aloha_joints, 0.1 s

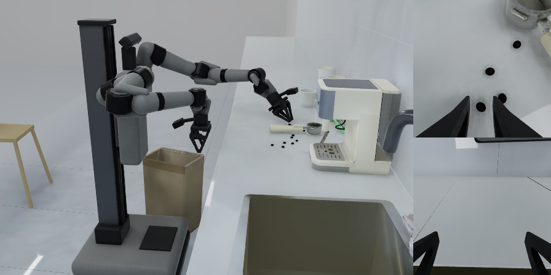R joints -27 85 -20 -142 -14 -47 -86, 308 -190 -15, 0 -1 -100, 3 100 -1, 89. L joints -61 14 -36 -63 56 54 4, 671 64 29, 62 -28 -73, -41 -91 0, 23. Camera 484 -1691 573, -9 93 -34, 99 10 0
[-1.062, 0.242, -0.626, -1.094, 0.983, 0.938, 0.064, 0.26, -0.472, 1.485, -0.342, -2.470, -0.239, -0.824, -1.500, 0.99]

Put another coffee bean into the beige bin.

[-1.055, 0.244, -0.627, -1.096, 0.980, 0.933, 0.061, 0.27, -0.472, 1.485, -0.342, -2.470, -0.239, -0.824, -1.500, 0.99]
